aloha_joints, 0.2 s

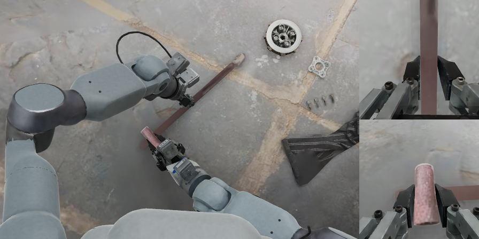R joints -57 69 -40 74 24 1 14, 332 103 38, 58 59 -56, 71 -71 0, 26. L joints 9 -73 75 -52 -81 35 9, 454 -3 16, 1 -36 -93, -67 -69 26, 20. Camera 104 8 1442, 20 1 -98, 6 -100 0
[0.151, -1.278, 1.310, -0.914, -1.419, 0.612, 0.157, 0.20, -0.995, 1.203, -0.700, 1.293, 0.420, 0.022, 0.252, 0.25]

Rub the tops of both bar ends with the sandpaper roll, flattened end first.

[0.153, -1.281, 1.314, -0.908, -1.416, 0.615, 0.155, 0.00, -1.010, 1.218, -0.713, 1.288, 0.411, 0.017, 0.265, 0.00]
